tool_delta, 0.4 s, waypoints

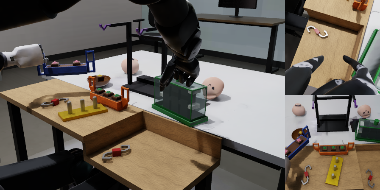R 60 267 804, -45 87 21, 42 0 91, 35, tips -4 92 169, -5 145 185, -15 93 120, -33 96 122, -55 97 119. L -403 265 1129, -12 23 97, 99 -2 13, 33, tips -1 108 159, 0 164 168, 8 104 106, 27 105 107, 46 109 110. Camera 418, 0 34 94, 100 1 0

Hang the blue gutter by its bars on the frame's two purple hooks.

R500500500500500500497t500500500i500500500 L564525496476507502467i500500500
